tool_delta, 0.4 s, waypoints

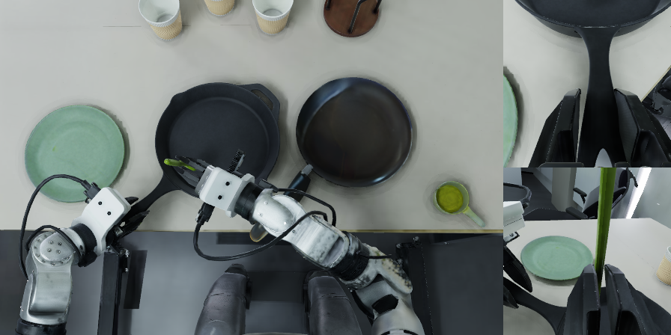R -125 698 151, -86 11 49, 47 -17 87, 6. L -210 800 100, 52 70 50, 69 0 -73, 25. Camera 865, -3 98 20, 100 3 0

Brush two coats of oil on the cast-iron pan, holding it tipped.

R499491512504503497494 L500500500500500500475
